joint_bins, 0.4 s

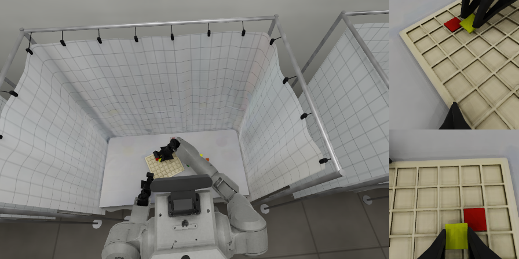R joints -24 -7 46 74 26 -13 74, 478 181 24, -23 60 -77, 93 36 0, 22. L joints -39 14 -1 -118 -1 26 7, 358 239 19, 78 -13 -62, -24 -96 -11, 0. Camera 37 -30 1355, 44 -3 -90, -7 -100 0

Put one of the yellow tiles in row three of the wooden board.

129 128 128 128 128 129 127 45 128 128 128 128 128 128 128 0
